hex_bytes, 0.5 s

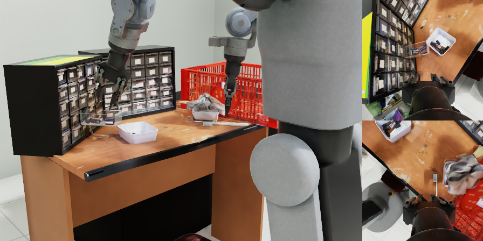R 153 348 1324, -11 99 1, 10 0 100, 24. L -210 266 1090, -33 91 26, 88 39 -26, 34. Camera 412, 0 28 96, 100 0 0

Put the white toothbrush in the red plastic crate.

7AC9C58975D57FA807CF38027FE7FD800800800AAC
